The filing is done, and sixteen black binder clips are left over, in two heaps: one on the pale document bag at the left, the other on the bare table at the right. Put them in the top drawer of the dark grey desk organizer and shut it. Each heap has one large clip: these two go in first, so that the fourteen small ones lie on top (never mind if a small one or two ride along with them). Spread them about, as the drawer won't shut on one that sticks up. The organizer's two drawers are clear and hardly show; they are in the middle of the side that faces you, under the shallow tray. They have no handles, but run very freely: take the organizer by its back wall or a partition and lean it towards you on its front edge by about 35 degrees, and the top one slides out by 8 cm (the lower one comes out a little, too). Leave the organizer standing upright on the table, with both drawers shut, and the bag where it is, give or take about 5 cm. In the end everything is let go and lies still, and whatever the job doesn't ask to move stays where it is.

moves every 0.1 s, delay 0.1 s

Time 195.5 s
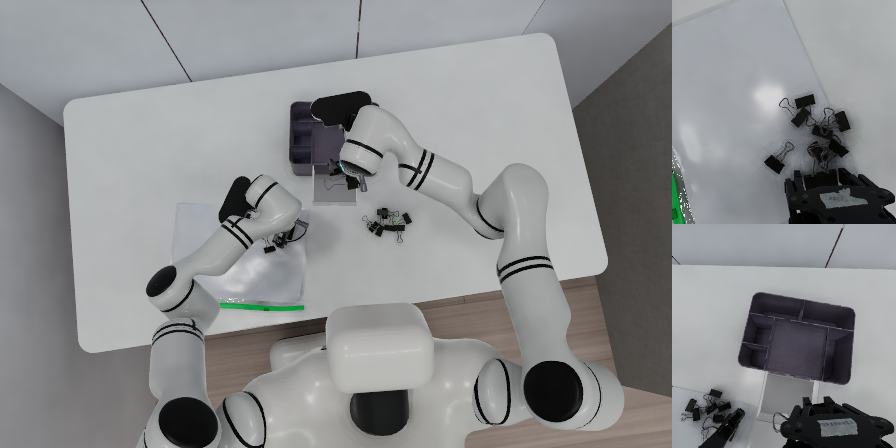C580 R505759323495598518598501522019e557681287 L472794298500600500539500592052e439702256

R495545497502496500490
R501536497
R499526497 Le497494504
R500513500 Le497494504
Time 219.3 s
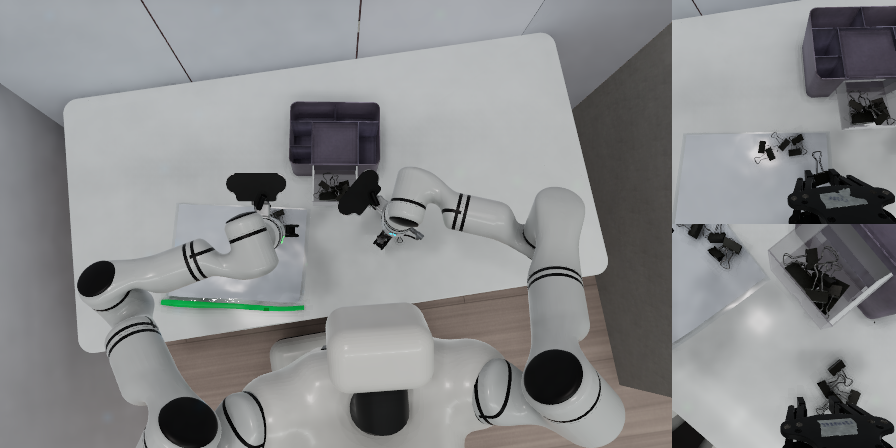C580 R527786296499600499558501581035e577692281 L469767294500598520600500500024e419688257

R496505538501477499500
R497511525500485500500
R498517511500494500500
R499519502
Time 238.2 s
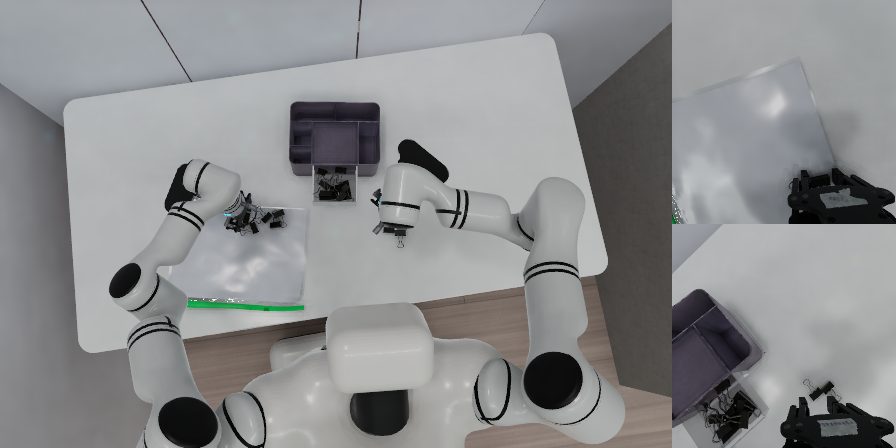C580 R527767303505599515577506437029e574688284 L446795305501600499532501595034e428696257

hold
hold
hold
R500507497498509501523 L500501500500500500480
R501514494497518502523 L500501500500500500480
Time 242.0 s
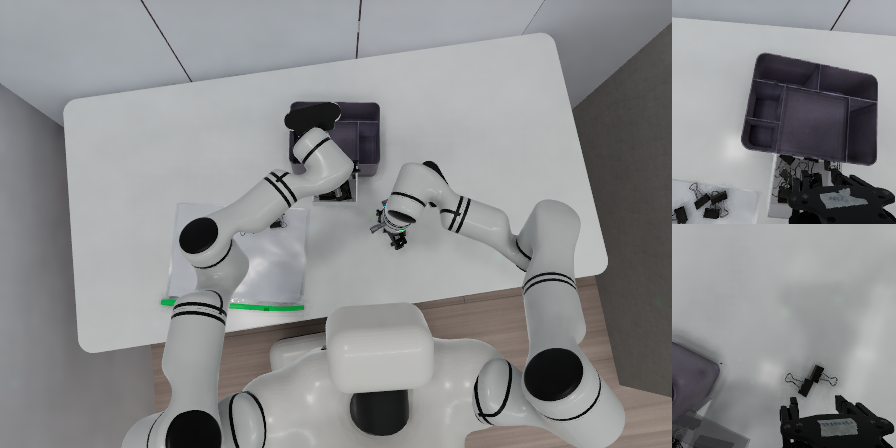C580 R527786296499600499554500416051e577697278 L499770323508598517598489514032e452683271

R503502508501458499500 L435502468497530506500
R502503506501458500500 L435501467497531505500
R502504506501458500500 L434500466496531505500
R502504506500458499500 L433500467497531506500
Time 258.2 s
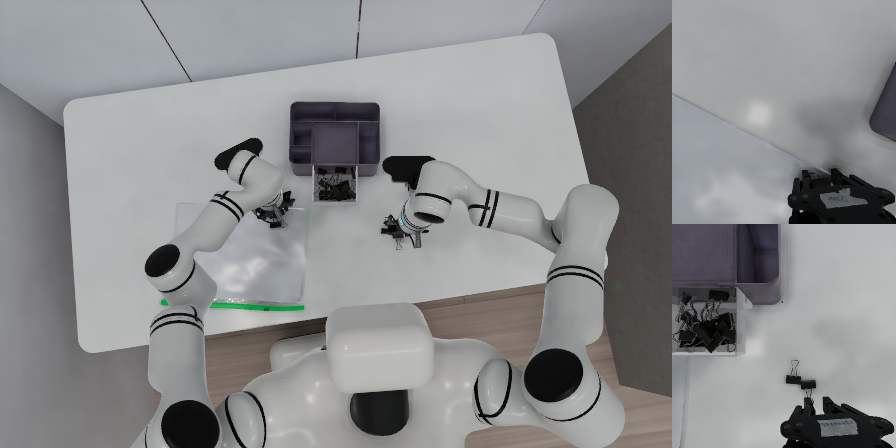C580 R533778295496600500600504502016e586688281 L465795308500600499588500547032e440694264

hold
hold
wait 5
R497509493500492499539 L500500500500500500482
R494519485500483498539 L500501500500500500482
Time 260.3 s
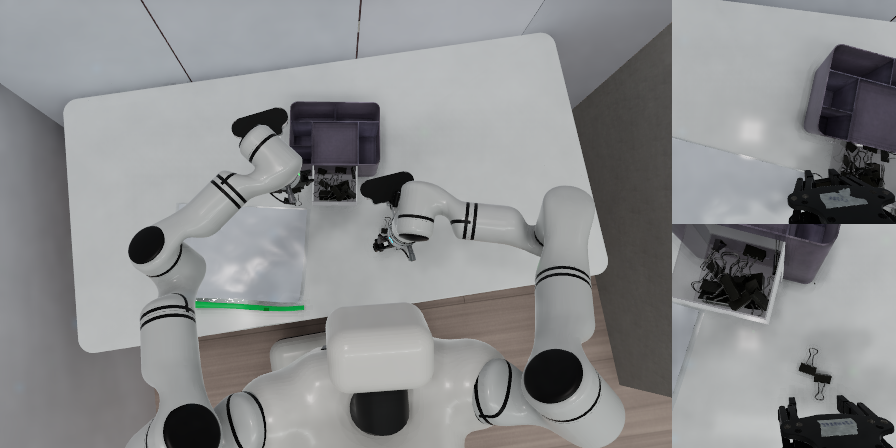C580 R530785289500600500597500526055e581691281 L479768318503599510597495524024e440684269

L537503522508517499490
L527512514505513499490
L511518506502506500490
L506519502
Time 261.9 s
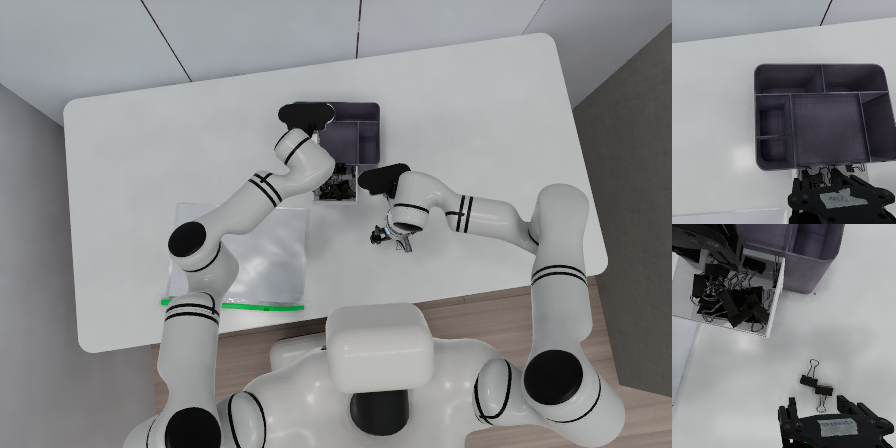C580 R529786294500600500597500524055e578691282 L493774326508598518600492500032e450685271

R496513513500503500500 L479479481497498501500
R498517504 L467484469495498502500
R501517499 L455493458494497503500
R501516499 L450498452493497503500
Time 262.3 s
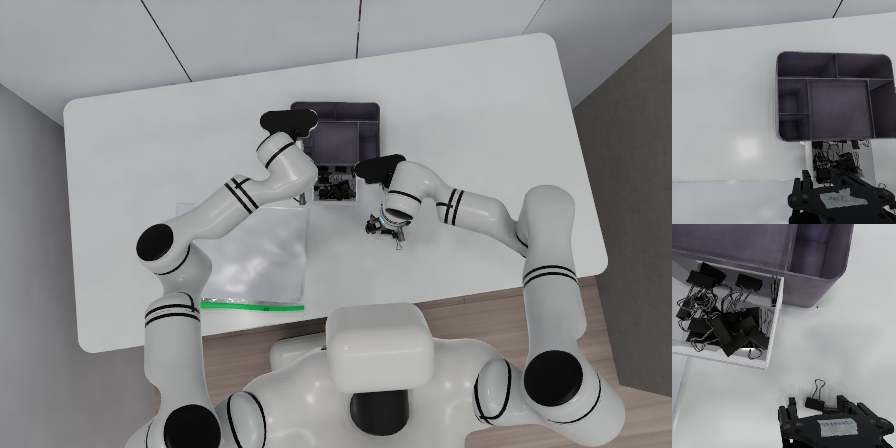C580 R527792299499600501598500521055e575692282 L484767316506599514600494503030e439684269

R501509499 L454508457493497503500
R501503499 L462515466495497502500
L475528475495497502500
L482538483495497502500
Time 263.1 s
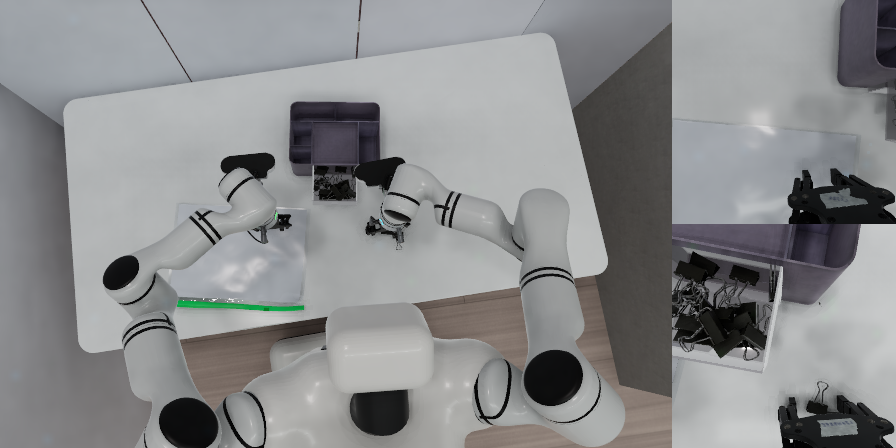C580 R527795299500600500598500521055e574694281 L464784297500600500599500510030e426692259

hold
hold
hold
R500500500500500500461 L498489499
R500500500500500500461 L496479497500498500500
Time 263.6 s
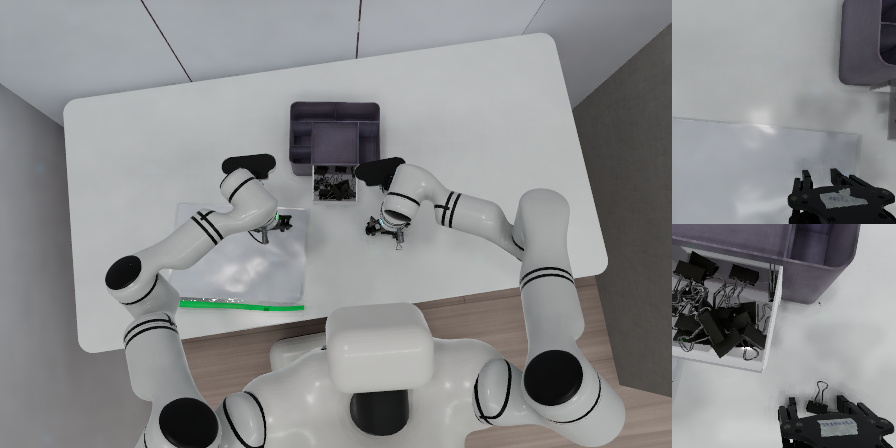C580 R527795299500600500598500521048e574694281 L464784296500600499599500511030e426692259

R500501500500500500474 L493467496
R500501500500500500491 L492460494500498500500
R500501500500500500491 L493467497
R500501500500500500491 L494477498501499501500
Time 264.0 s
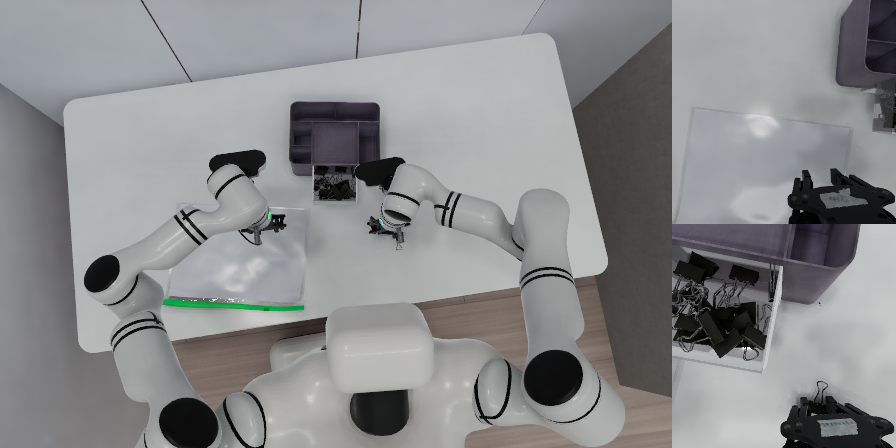C580 R527795299500600500598500521025e574694281 L462772294500600499599500514030e422688259

R496498494 L497488499
R492495488 L499495500
R490491485
R491488487
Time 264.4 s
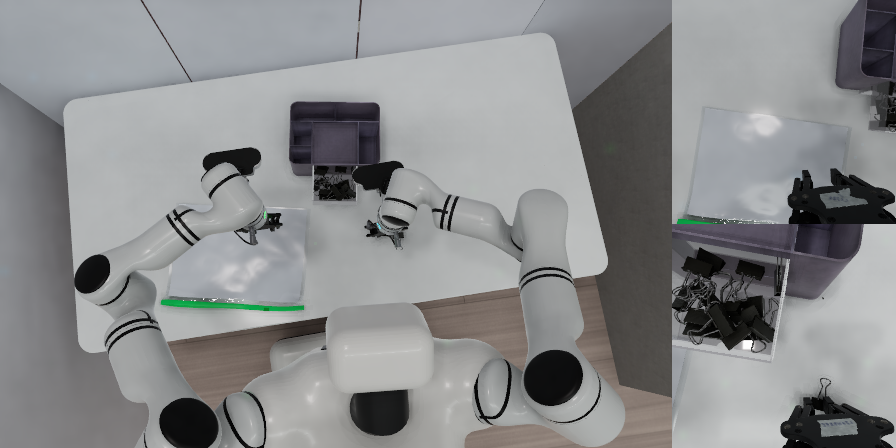C580 R525794296499600500598501520017e573694281 L461768294499600500599501515030e420685259

R494480494501510502500
R500500500500500500500 L500500500
R500500500500500500500
R498497496500506500500
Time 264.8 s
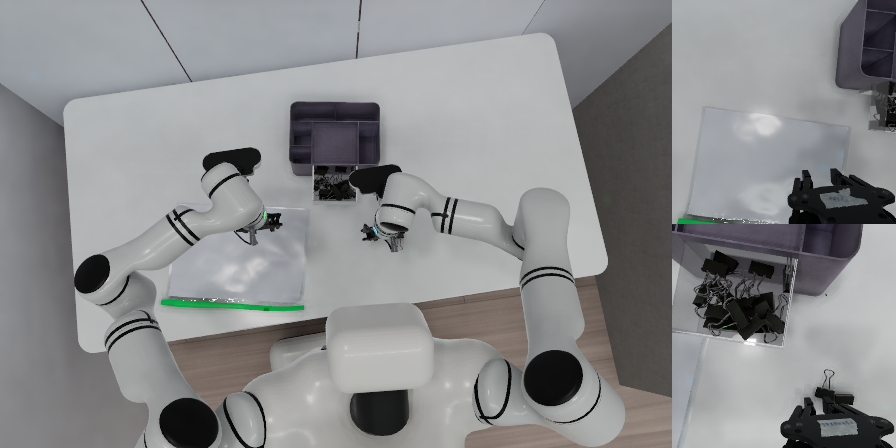C580 R523791293499600500599501516016e574693281 L461767294499600500599501515030e420685260

R498496499
hold
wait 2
R507497498500500499493
R513494495500500499493
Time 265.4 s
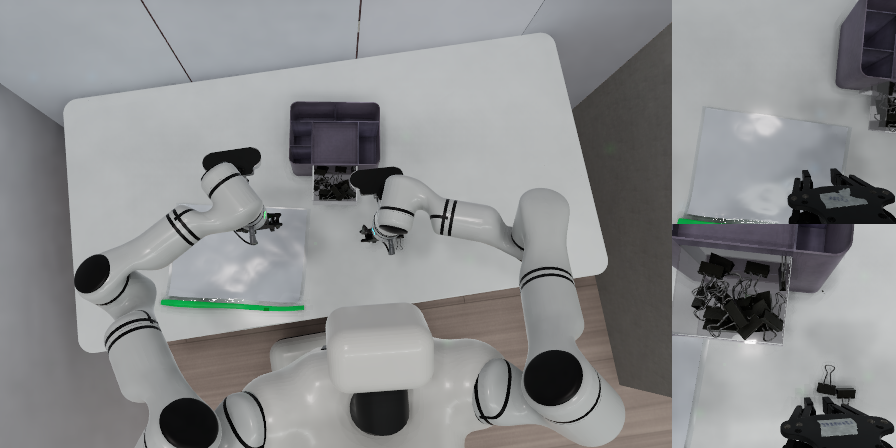C580 R523790292498600500599502513014e574694281 L461767294499600500599501515030e420685260

R512504495
R508515497
R503518498
R500518498
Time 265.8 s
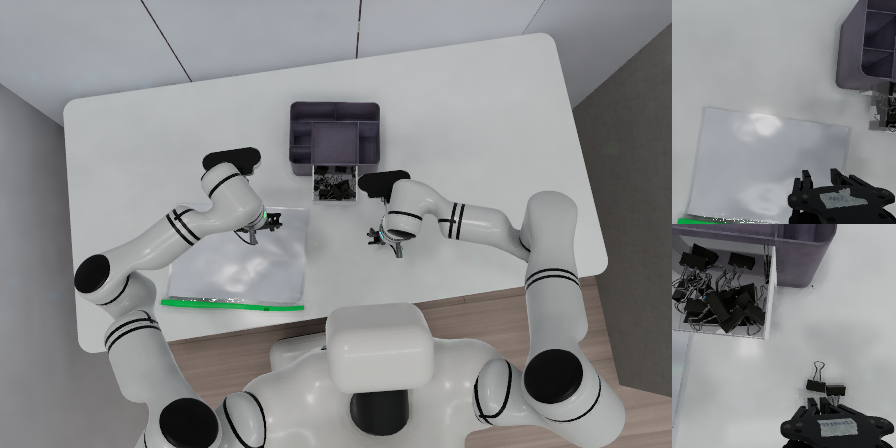C580 R527792291499600501599501513008e577694280 L461767294499600500599501515030e420685260

R499511499
R500504498
R498501507
R496501514
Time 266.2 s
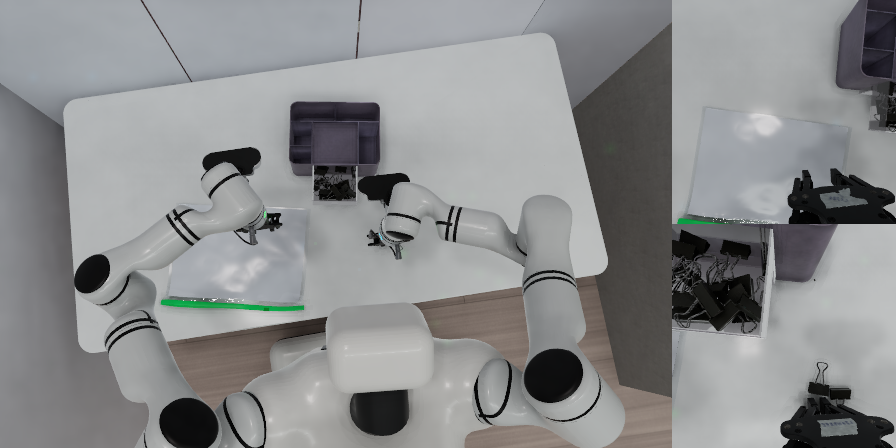C580 R527796291499600500599500513008e575696279 L461767294499600500599501515030e420685260

R494500518
R494500516
R496500509
R498500503
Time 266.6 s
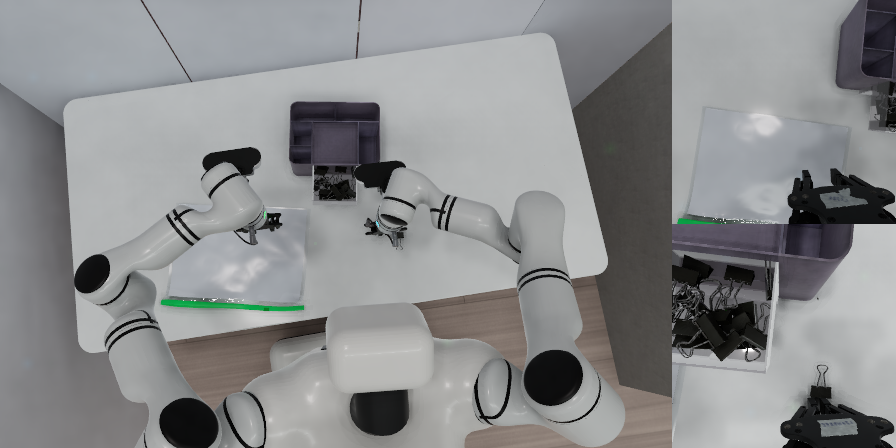C580 R525796298500600501599500513008e573695280 L461767294499600500599501515030e420685260

R498488499
R498476499
R505474494
R511478487
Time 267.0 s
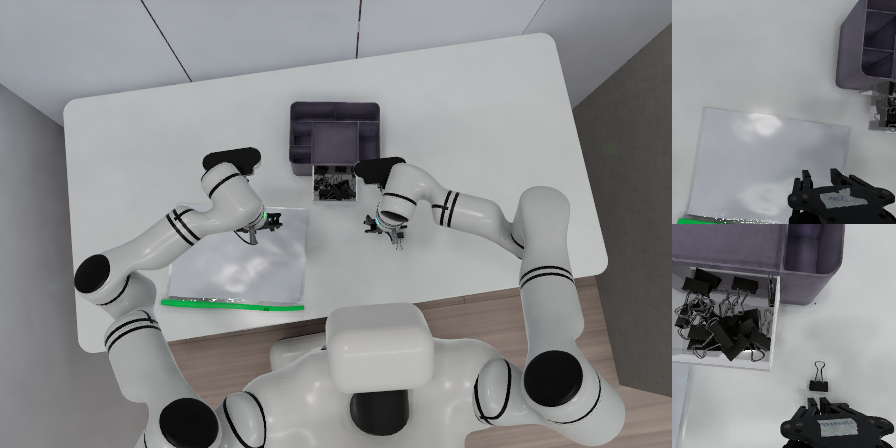C580 R525790297499600500599501512008e574693281 L461767294499600500599501515030e420685260

R514486482
R514491482
R509496488
R503499496
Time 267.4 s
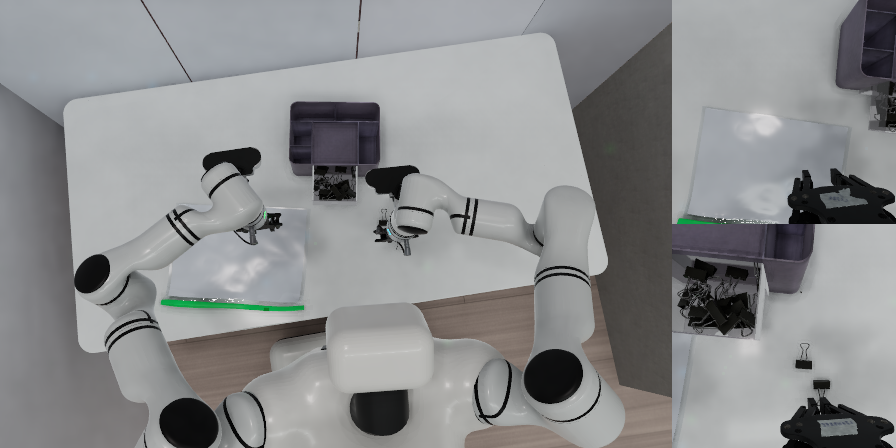C580 R530784291499600500599501513008e581691281 L461767294499600500599501515030e420685260

hold
hold
hold
R501500500500500499528
R501500500500500499528
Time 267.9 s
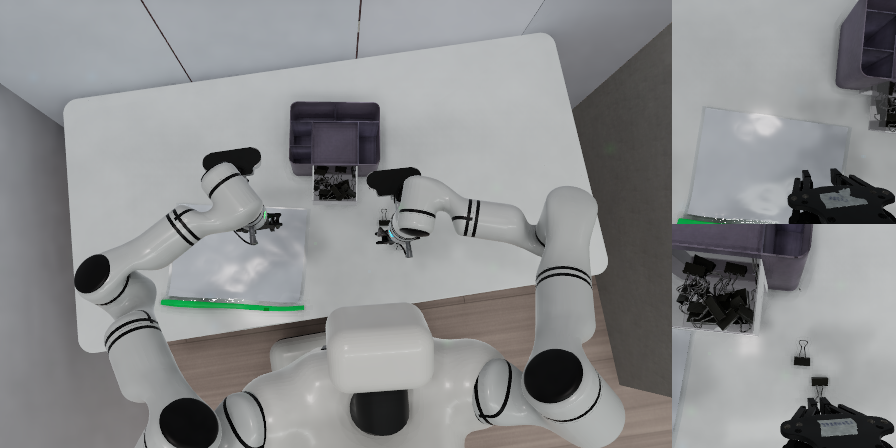C580 R530784291499600500599501513013e582691281 L461767294499600500599501515030e420685260

R506506507500502500518
R512513515500503500500
R511518513500503500500
R506521506
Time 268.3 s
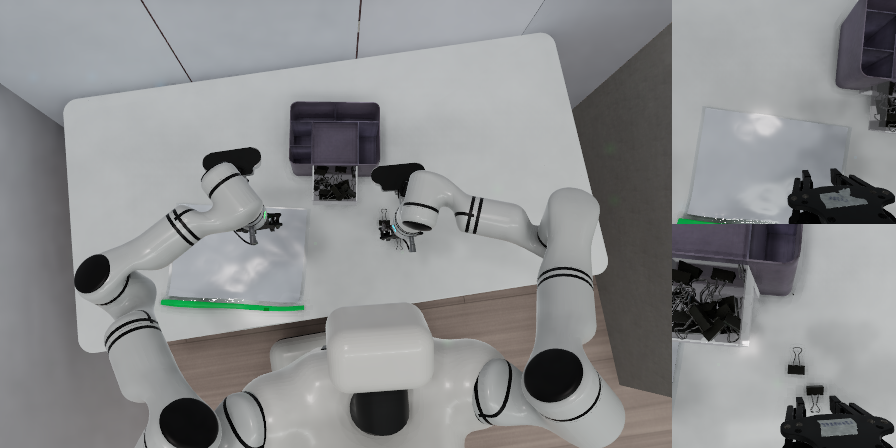C580 R533787294499600501599501511036e582691280 L461767294499600500599501515030e420685260

R501520500
R500518499
R499510499
R500504499
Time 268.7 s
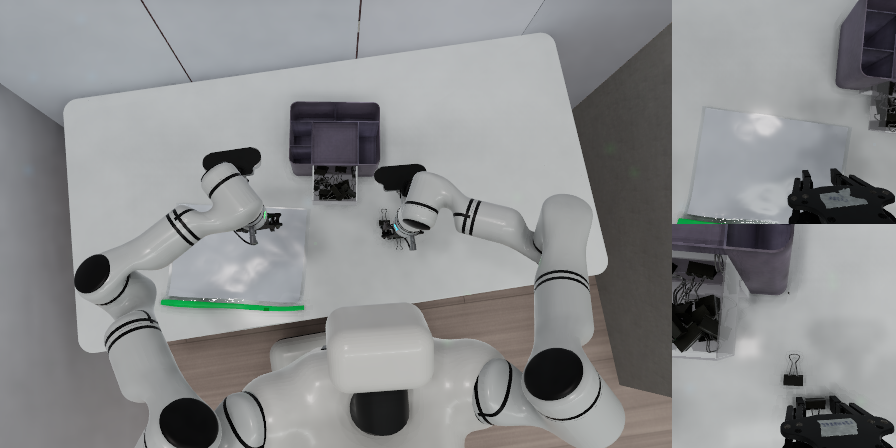C580 R534795295499600501599501510036e582694279 L461767294499600500599501515030e420685260

hold
hold
hold
hold
R499500500500501500477
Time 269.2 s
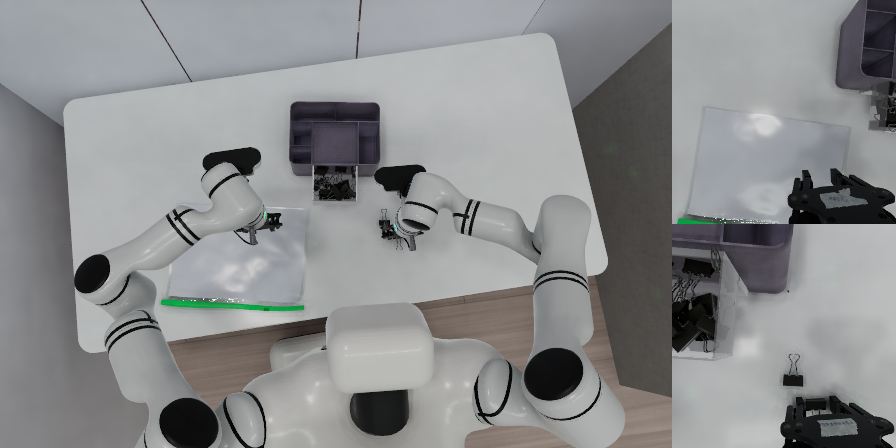C580 R534795295499600500600501510036e582695278 L461767294499600500599501515030e420685260

R499501500500501500477
R500501500500500500486
R500500500500500500490
R500487500500500500490
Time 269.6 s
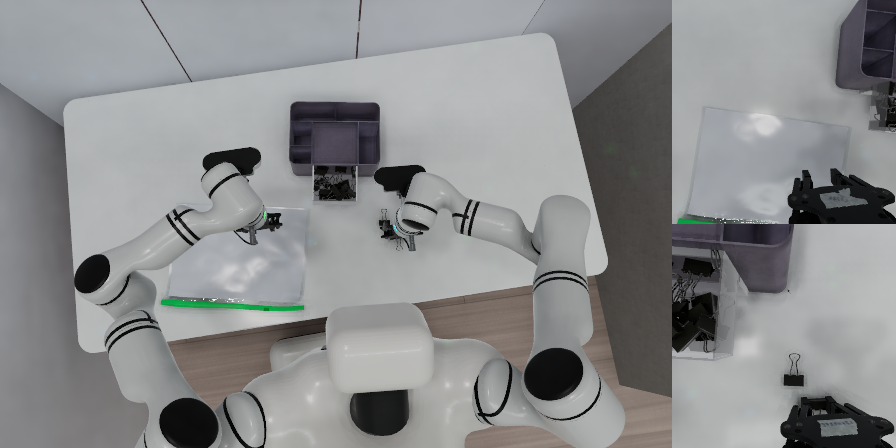C580 R534795295499600500600501510024e582694279 L461767294499600500599501515030e420685260

R500474500500501500490
R497456504504501500490
R495445506506502500490
R485451515507500501490
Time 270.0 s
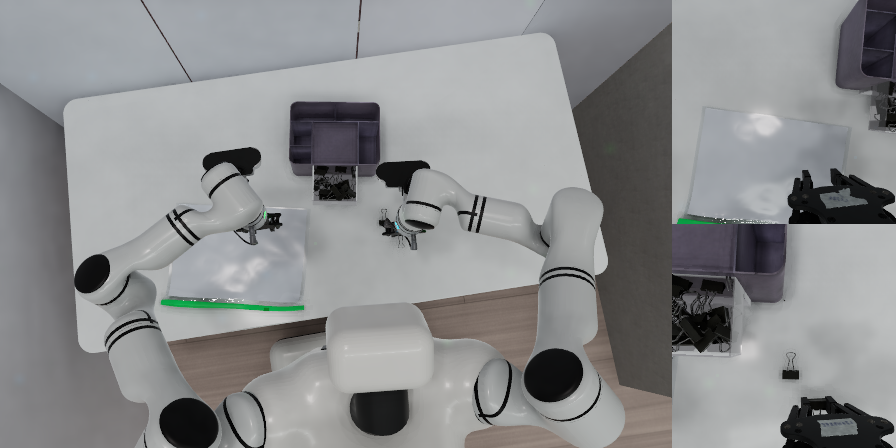C580 R533783295500600503600500507024e582690281 L461767294499600500599501515030e420685260

R477461524507500500490
R465475535507502500490
R457486544508503501490
R454491547508503501490
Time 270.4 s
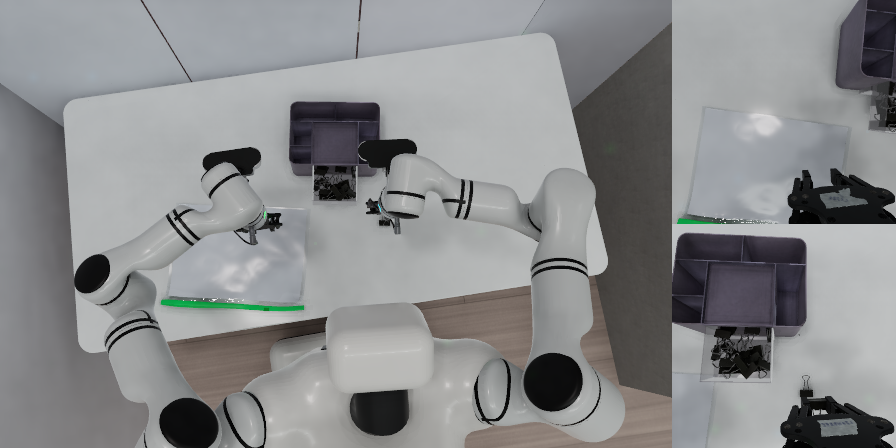C580 R522769307500599513600500505024e574682286 L461767294499600500599501515030e420685260

R453493546508503500490
R461497538506503500490
R471501528505503500490
R485510517503503500490
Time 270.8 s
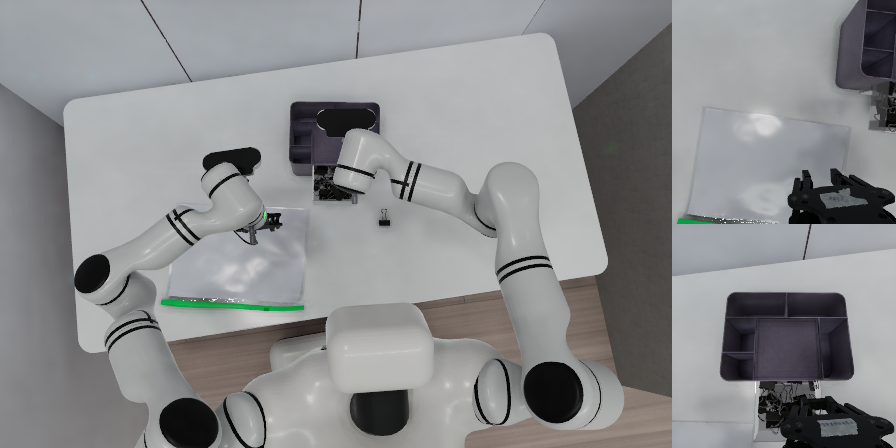C580 R505767324500597524600500502024e555680287 L461767294499600500599501515030e420685260

R491517507
R498512502
R499503500
hold
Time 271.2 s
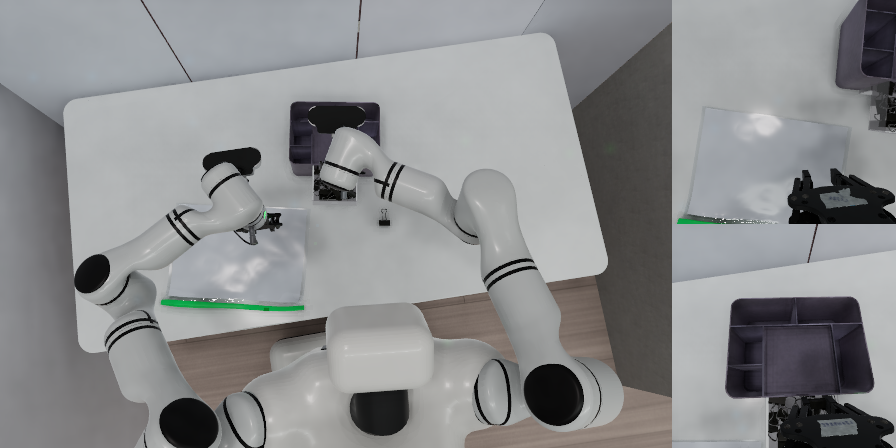C580 R502772327500597525600500500024e549681285 L461767294499600500599501515030e420685260

hold
R500499500501500500514
R500499500501500500507
R505496495499500500500
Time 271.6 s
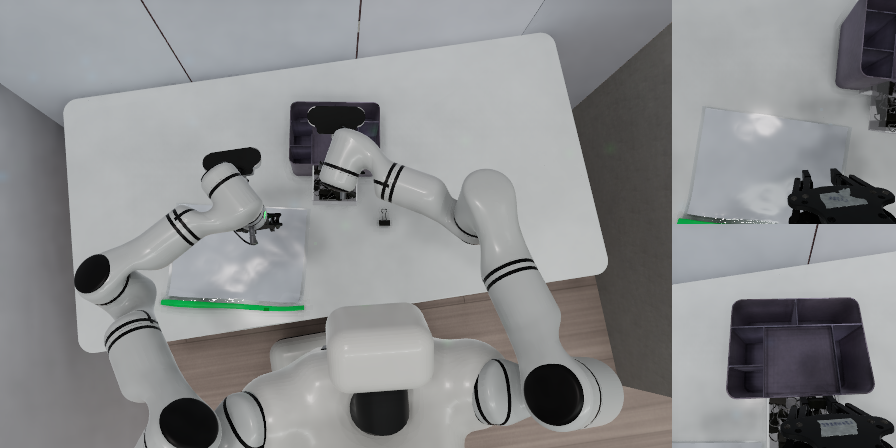C580 R502771327500597526600500500029e550681285 L461767294499600500599501515030e420685260

R510492490
R521495476495500500500
R531499464492499500500
R538501458492499500500
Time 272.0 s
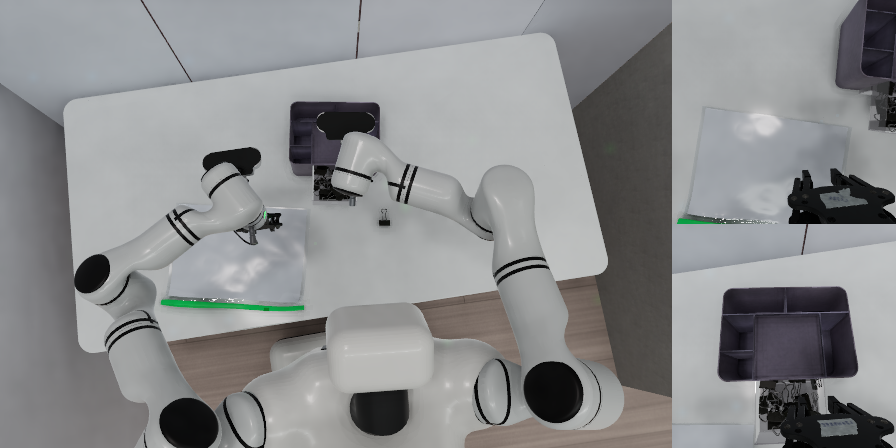C580 R508770320500598521600500500031e557681287 L461767294499600500599501515030e420685260

R537502456492499500500
R531509462492499500500
R525514471493499500500
R518524479494499500500
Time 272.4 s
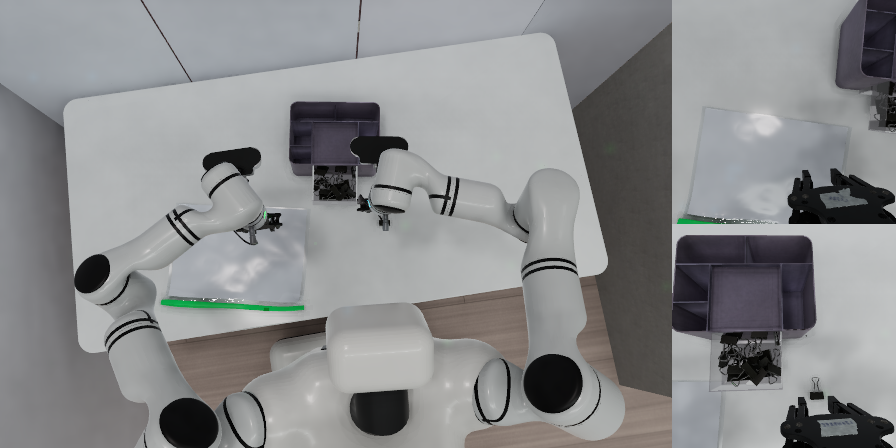C580 R522772304500600509600500501031e572685286 L461767294499600500599501515030e420685260

R512532485494500500500
R506530491495501500500
R503524496496501500500
R500513499
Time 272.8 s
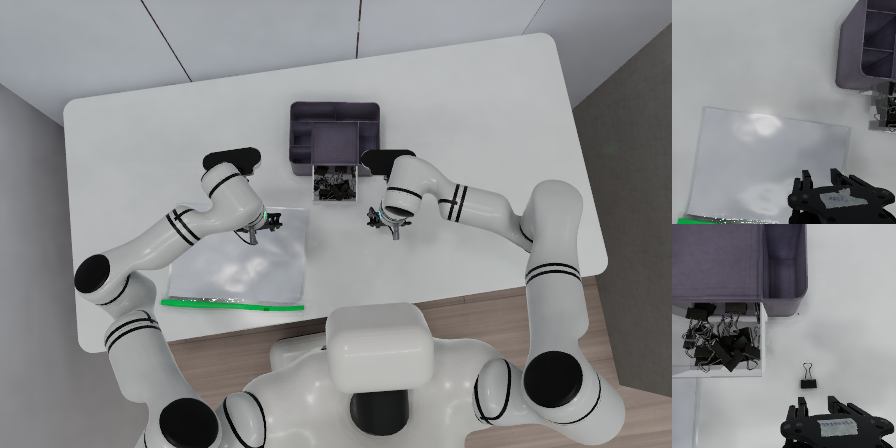C580 R526783299500600501600500502031e575690283 L461767294499600500599501515030e420685260

R500505498
R499501498
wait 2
R499506505500500500505
R499511511500500500505
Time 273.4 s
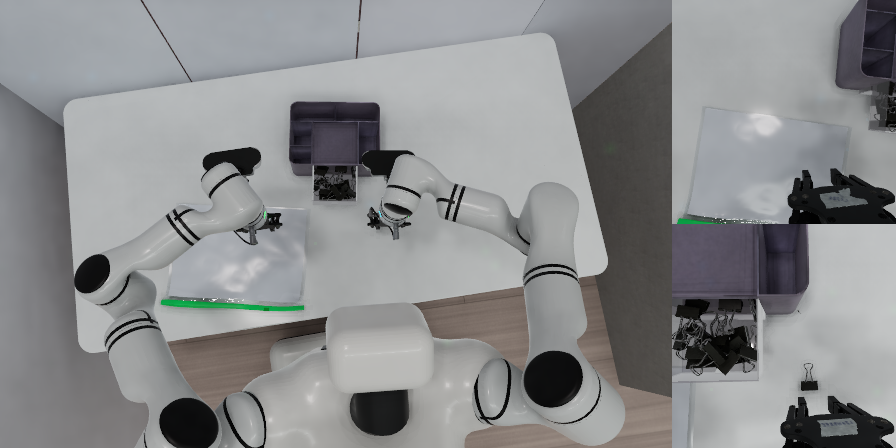C580 R526786299500600500600500502031e574691282 L461767294499600500599501515030e420685260

R500515509
R500518503
R500517500
R501515499
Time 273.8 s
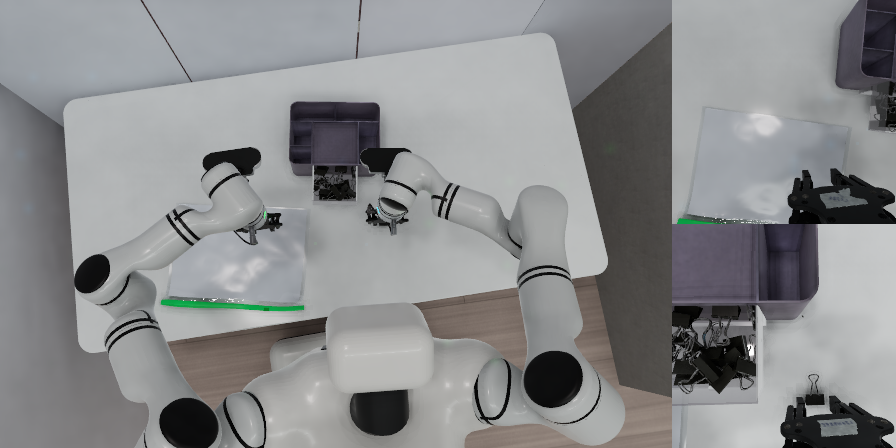C580 R526792302500600500600500502035e572693281 L461767294499600500599501515030e420685260

R500509500
R500503500
hold
hold
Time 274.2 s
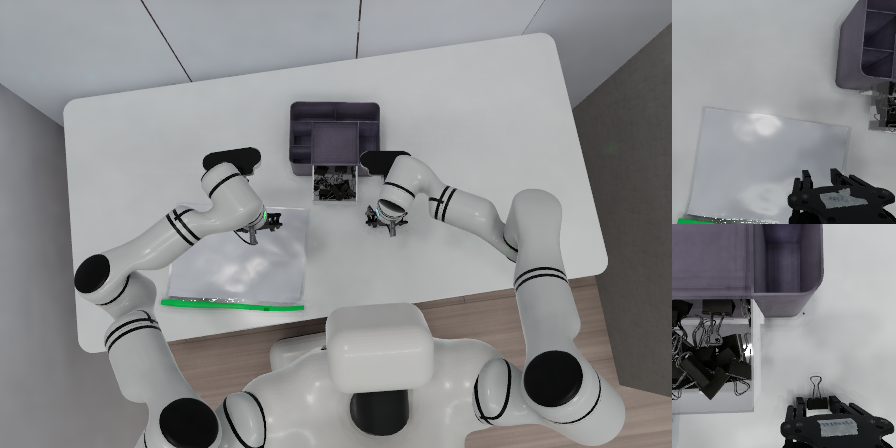C580 R526795302500600500600500501035e571694281 L461767294499600500599501515030e420685260

hold
R500500501500500500478
R500501500500500500478
R500501500500500501487
R500500500500500501490
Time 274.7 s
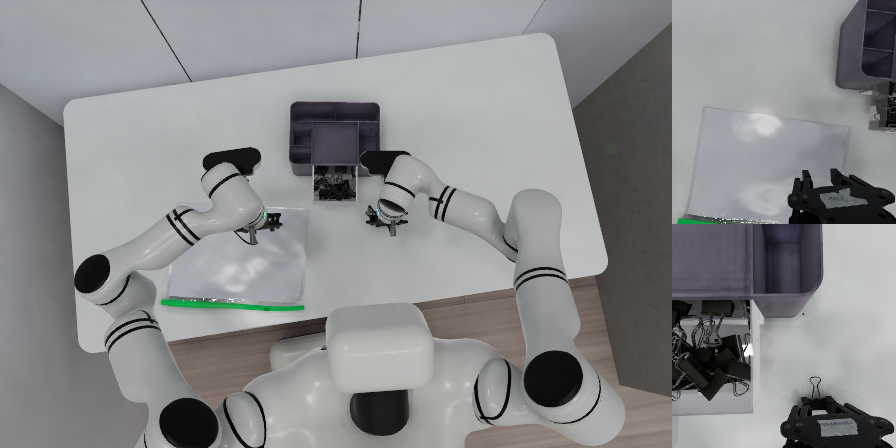C580 R526795302500600500600500501024e571694281 L461767294499600500599501515030e420685260

R500488500500501500490
R500475500500502500490
R499454502502511503490
R500441502503521505490
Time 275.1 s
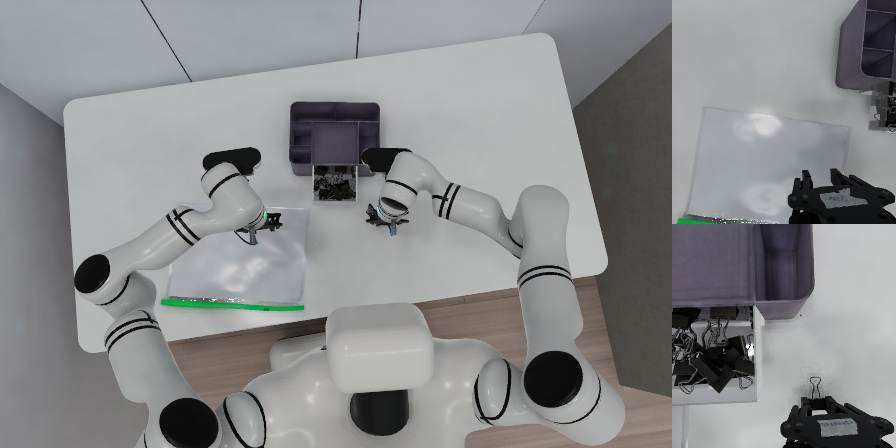C580 R526788302499600500600501496024e573692282 L461767294499600500599501515030e420685260

R493443506503520505490
R486451510503518504490
R472466520504519504490
R464478527503519504490
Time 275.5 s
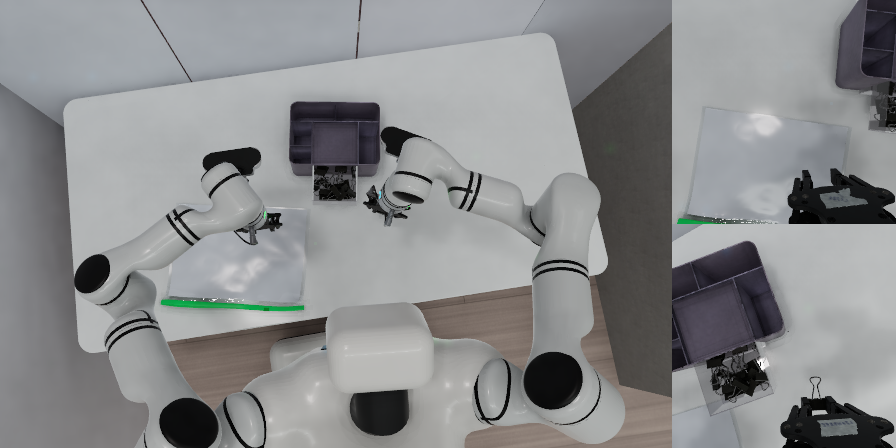C580 R521767305493600506593508465024e576685285 L461767294499600500599501515030e420685260

R458492528502520504490
R457500529503521504490
R466512521502517504490
R477521515501514503490
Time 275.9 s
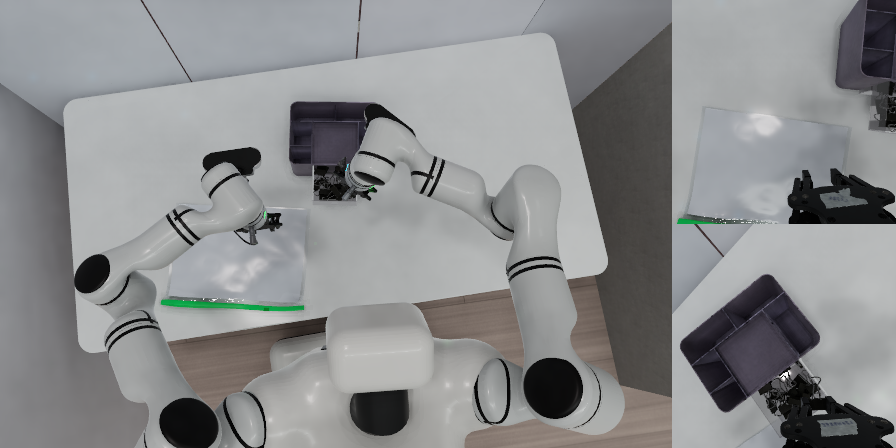C580 R504764317490599512579516440024e562683287 L461767294499600500599501515030e420685260

R490525507500510502490
R496523502500506501490
R501514500500503500490
R501505500
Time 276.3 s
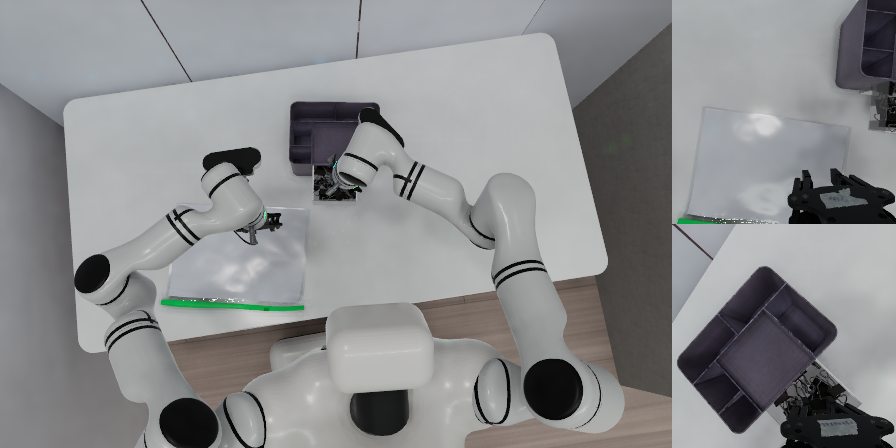C580 R500773320489598514570518431024e556686285 L461767294499600500599501515030e420685260

hold
hold
hold
R501500500500500500514
R501500500500500500507
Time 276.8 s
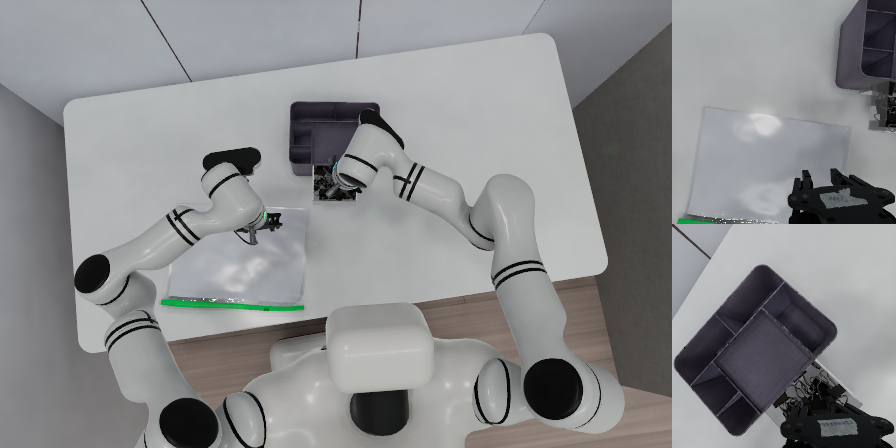C580 R500774320489598515570518431025e556686285 L461767294499600500599501515030e420685260

R504491499501495499500
R507481497501489498500
R518482491502478497500
R528486487503471496500
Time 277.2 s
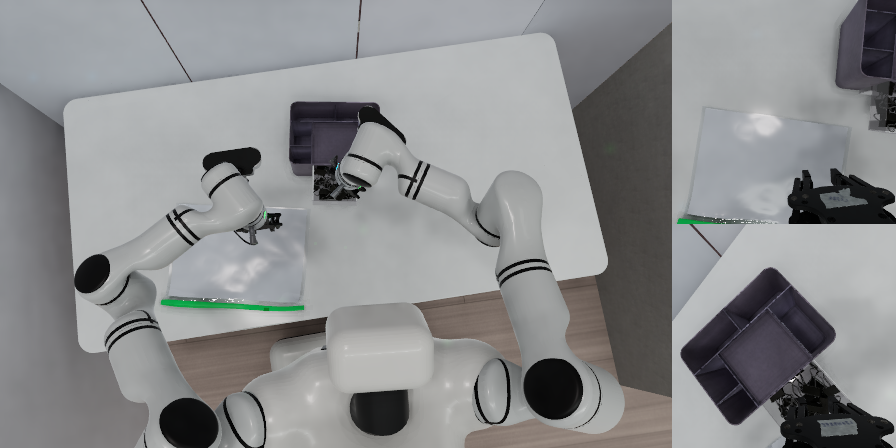C580 R502769318489598515579518441031e560685286 L461767294499600500599501515030e420685260

R541494480503465494500
R546498478504459493500
R549500475503458493500
R548500476503458494500
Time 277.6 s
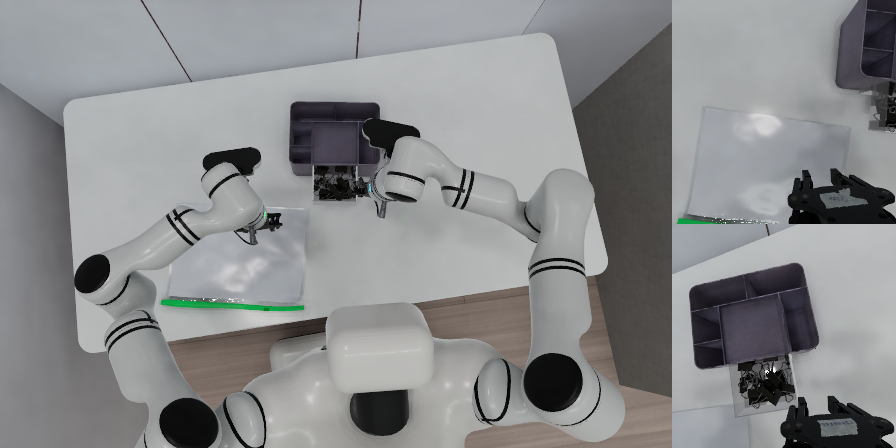C580 R518767311489599514599512493031e577683286 L461767294499600500599501515030e420685260

R545500478504461494500
R543500478503465494500
R531502483502474496500
R521504489502483497500
